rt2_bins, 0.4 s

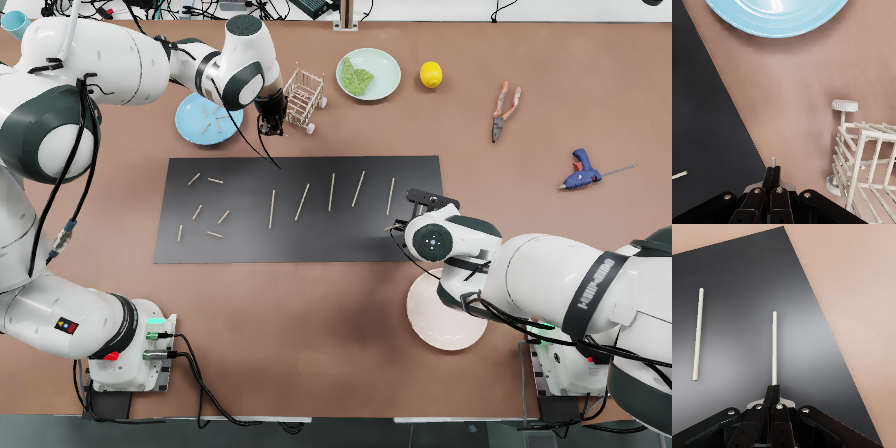R 267 -178 16, 41 -12 -90, -28 -96 0, 3. L 520 194 87, 0 -5 -100, 93 -37 1, 3. Camera -105 33 1017, 36 0 -93, 1 -100 0

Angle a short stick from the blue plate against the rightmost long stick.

0 128 127 128 128 129 128 254 114 84 128 127 125 107 255
